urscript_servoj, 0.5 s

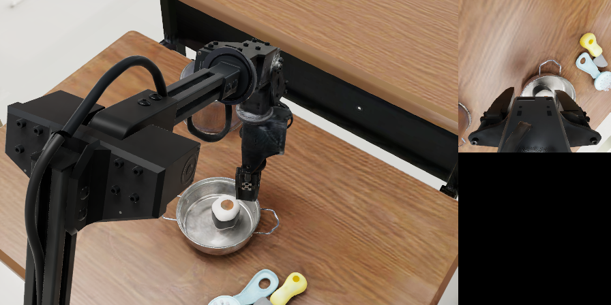R joints 11 26 -1 -2 71 72, 356 61 72, -14 -8 -99, -86 -48 16, 50. Camera 24 -156 613, 50 37 -78, 60 -80 0
servoj([0.1834, 0.4482, -0.0121, -0.0398, 1.2453, 1.2596])
rq_move(9)

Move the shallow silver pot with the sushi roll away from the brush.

servoj([0.3246, 0.3006, 0.2447, 0.0087, 1.0597, 1.3878])
rq_move(0)
